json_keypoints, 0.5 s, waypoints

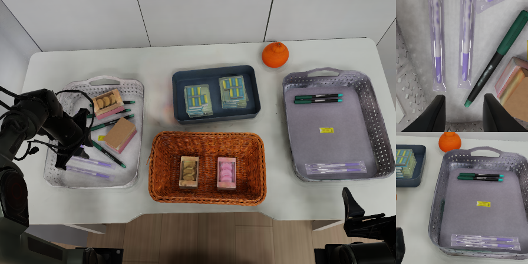R 113 -302 281, 88 2 -48, 4 -100 3, 100. L 289 338 111, -7 -6 -100, 97 -23 -6, 27. Camera -2 1 864, 40 4 -92, -3 -100 -6
{"right": {"points": [8.2, -303.8, 338.8, 111.0, -242.0, 278.7, 115.5, -361.6, 282.8]}, "left": {"points": [298.2, 344.7, 230.4, 312.1, 332.1, 109.6, 266.5, 342.9, 112.3]}}

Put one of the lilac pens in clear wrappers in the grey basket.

{"right": {"points": [8.3, -303.8, 338.9, 111.1, -242.0, 278.8, 115.6, -361.6, 282.9]}, "left": {"points": [290.7, 386.2, 183.5, 289.5, 375.4, 61.8, 245.8, 386.8, 69.8]}}
